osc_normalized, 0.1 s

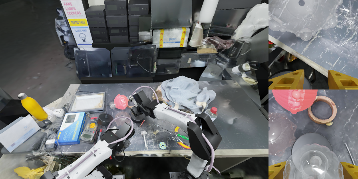R 385 30 161, 61 25 -76, 54 -83 16, 52. L 172 140 98, 35 2 -94, 52 -84 17, 26. Camera -114 49 842, 70 0 -71, -3 -100 -3

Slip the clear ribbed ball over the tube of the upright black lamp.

[0.000, 0.000, 0.000, 0.000, 0.000, 0.000, 0.03, -0.007, 0.095, 0.000, -0.030, 0.035, 0.086, 0.44]
